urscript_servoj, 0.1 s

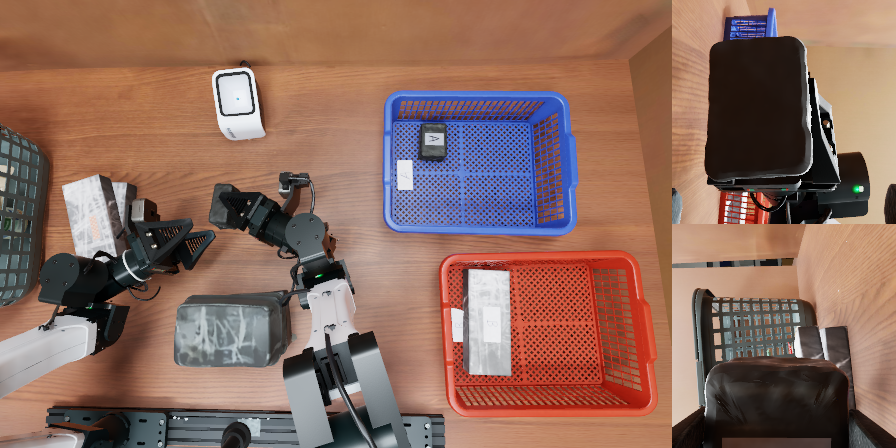R joints 17 120 48 60 -44 87, 419 10 122, 46 88 -10, -11 -6 -99, 53. L joints -7 110 31 71 52 -88, 366 62 138, 49 -87 -5, 9 -1 100, 85. Camera 305 -196 699, 13 4 -99, 1 -100 -4
servoj([0.2976, 2.0949, 0.8419, 1.0537, -0.7647, 1.5115]) # right
rq_move(117) # right
servoj([-0.1268, 1.9201, 0.5387, 1.2382, 0.9032, -1.5314]) # left
rq_move(32) # left

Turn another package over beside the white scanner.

servoj([0.2707, 1.9710, 0.9266, 0.6287, -0.7677, 1.1588]) # right
rq_move(223) # right
servoj([-0.0573, 1.6914, 0.5232, 0.9257, 1.0225, -1.3876]) # left
rq_move(29) # left
